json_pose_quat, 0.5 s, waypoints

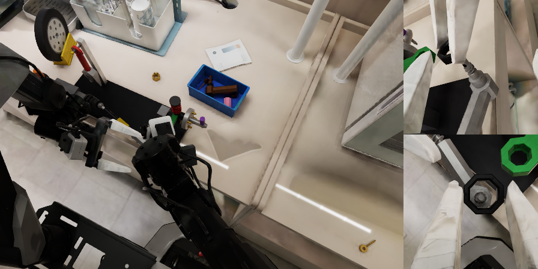R 301 200 107, 46 60 -65, 69 -70 -15, 30. L 260 246 116, 20 -95 -25, -86 -5 -50, 79. Camera 145 13 695, 35 17 -92, 44 -90 0
{"right": {"position": [0.301, 0.200, 0.107], "rotation": [0.221, -0.853, -0.315, -0.352], "gripper": 0.030}, "left": {"position": [0.260, 0.246, 0.116], "rotation": [0.243, 0.459, -0.644, 0.562], "gripper": 0.079}}

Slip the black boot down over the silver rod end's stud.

{"right": {"position": [0.297, 0.205, 0.084], "rotation": [0.231, -0.852, -0.316, -0.348], "gripper": 0.000}, "left": {"rotation": [0.243, 0.459, -0.643, 0.562], "gripper": 0.080}}
